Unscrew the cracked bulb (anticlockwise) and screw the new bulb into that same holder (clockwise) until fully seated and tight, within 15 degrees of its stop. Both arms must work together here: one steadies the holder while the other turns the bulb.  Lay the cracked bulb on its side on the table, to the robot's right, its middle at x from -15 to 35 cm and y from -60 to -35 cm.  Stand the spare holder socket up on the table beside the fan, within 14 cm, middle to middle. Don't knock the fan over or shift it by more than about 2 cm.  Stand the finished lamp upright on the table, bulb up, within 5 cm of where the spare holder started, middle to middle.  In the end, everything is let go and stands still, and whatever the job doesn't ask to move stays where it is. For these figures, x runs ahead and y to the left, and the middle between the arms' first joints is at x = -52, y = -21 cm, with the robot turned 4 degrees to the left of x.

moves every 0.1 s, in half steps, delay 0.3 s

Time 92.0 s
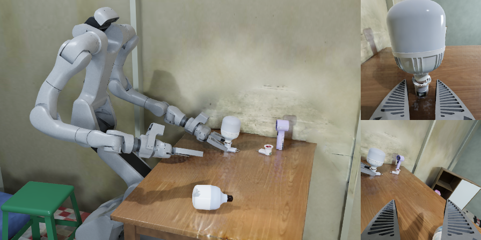C519 R516673640592529527537461416119e366642662 L562708743585536462459501409071e419640815

L419450534
L448472521
L478496508
L494502502
hold
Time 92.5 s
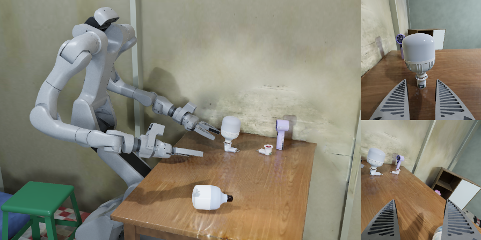C519 R516673640592529527537461416119e366642662 L546696750585536462459501409071e405632821

hold
hold
hold
hold
hold
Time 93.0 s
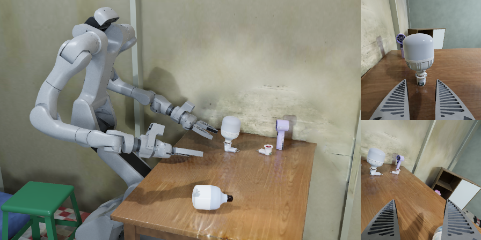C519 R516673640592529527537461416119e366642662 L545696750585537463459501409071e404630822

hold
hold
hold
hold
hold
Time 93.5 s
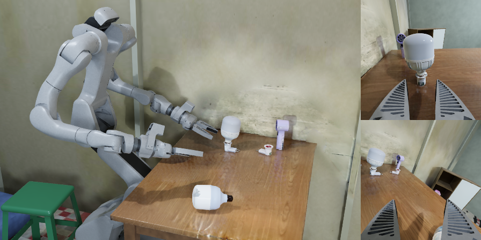C519 R516673640592529527537461416119e366642662 L545696750585537463459501409071e404630822

hold
hold
hold
hold
hold
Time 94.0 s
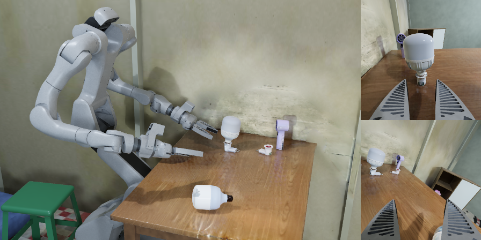C519 R516673640592529527537461416119e366642662 L545696750585537463459501409071e404630822

done
